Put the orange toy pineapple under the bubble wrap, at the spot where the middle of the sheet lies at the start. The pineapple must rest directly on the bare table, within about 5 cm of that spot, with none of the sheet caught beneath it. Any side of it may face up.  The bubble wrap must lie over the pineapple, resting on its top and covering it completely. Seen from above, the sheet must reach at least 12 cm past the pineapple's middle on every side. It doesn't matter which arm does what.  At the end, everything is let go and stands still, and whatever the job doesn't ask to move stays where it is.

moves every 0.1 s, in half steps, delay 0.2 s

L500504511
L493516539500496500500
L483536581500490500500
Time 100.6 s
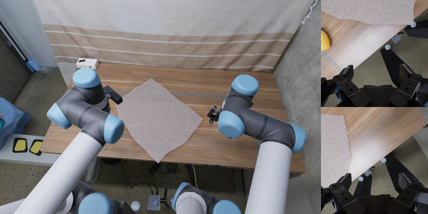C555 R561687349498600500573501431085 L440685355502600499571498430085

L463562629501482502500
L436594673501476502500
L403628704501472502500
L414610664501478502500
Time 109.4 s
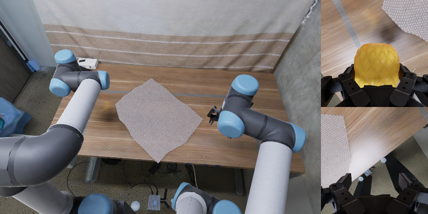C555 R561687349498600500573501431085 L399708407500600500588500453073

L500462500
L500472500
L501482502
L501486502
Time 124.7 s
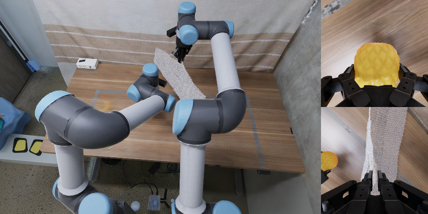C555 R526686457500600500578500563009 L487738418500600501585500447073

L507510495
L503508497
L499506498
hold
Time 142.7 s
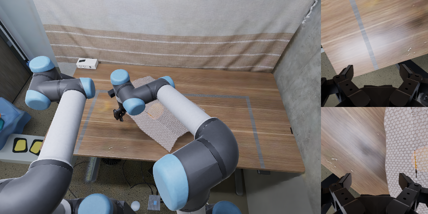C555 R456718386500600499578501563085 L389697383500600500592500461085

hold
hold
hold
hold
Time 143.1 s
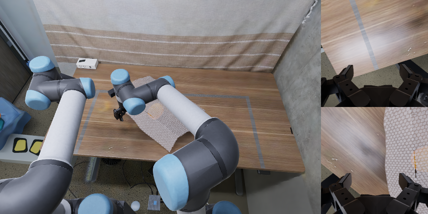C555 R456717387500600500578501563085 L389697383500600500592500461085

hold
hold
hold
hold
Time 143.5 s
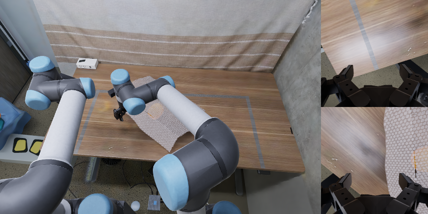C555 R456717387500600500578501563085 L389697383500600500592500461085

hold
hold
hold
hold
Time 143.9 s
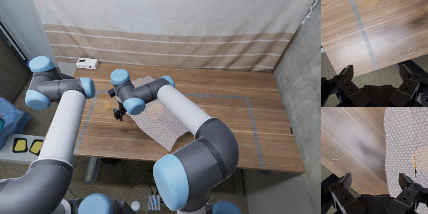C555 R456717387500600500578501563085 L389697383500600500592500461085

done
